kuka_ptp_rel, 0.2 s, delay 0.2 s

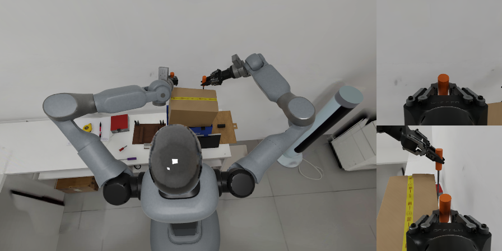R joints -133 -43 89 70 79 -6 -67, 580 -137 461, 11 84 -53, 99 -12 0, 21. L joints 120 55 -96 -112 -148 8 -58, 595 27 505, 82 -16 -56, -19 -98 0, 21. Camera -182 -24 1323, 49 -2 -87, -4 -100 0

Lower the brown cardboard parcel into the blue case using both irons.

R: GRIP(0.0)
L: PTP_REL {A1 0.11, A2 -0.07, A3 0.02, A4 -0.29, A5 0.45, A6 -0.39, A7 -0.01}
L: GRIP(0.0)
